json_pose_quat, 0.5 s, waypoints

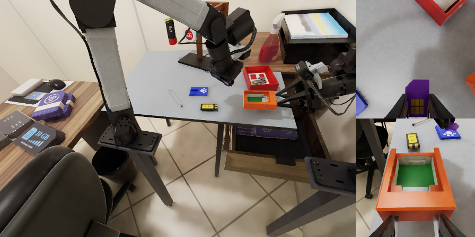R 221 -156 55, -3 91 -41, 100 3 -1, 40. L 269 14 78, 34 -23 -91, -54 -84 0, 20. Camera -241 4 438, 62 29 -73, 28 -95 -14
{"right": {"position": [0.221, -0.156, 0.055], "rotation": [0.392, -0.588, -0.601, -0.373], "gripper": 0.040}, "left": {"position": [0.269, 0.014, 0.078], "rotation": [0.061, 0.938, -0.277, 0.201], "gripper": 0.020}}

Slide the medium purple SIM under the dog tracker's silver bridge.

{"right": {"rotation": [0.393, -0.588, -0.601, -0.373], "gripper": 0.000}, "left": {"position": [0.246, -0.026, 0.136], "rotation": [0.120, 0.840, -0.480, 0.221], "gripper": 0.014}}
